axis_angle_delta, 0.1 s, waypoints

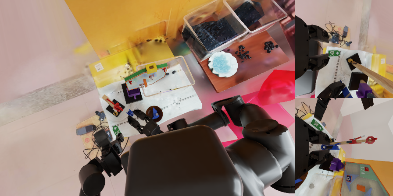R 304 44 104, 86 41 -29, 42 -91 -3, 21. L 236 202 56, 42 3 -91, 7 -100 0, 47. Camera 158 26 900, 24 -13 -96, -45 -89 1

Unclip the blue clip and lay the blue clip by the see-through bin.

right position: -2.5 -3.6 -0.4; rotation: 0.10 0.99 -0.08 8.8; gripper: 0.0
left position: 0.3 -1.3 -0.5; rotation: -0.70 -0.61 -0.38 0.5; gripper: 4.9
